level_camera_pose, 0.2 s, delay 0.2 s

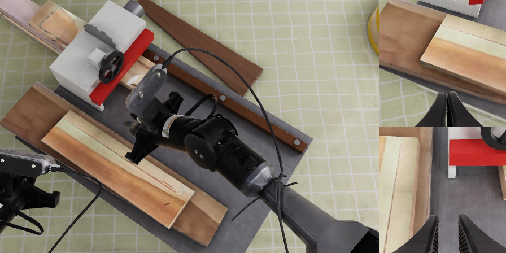R -106 746 293, -63 67 40, 54 0 84, 14. L -270 720 195, 12 72 69, 98 4 -21, 0. Camera 934, 0 93 36, 100 0 0
R474687323437567540554500584014 L433680299512572569598504479000

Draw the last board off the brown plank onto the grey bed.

R469685312436564542554500584014 L431684292515576563598500478000
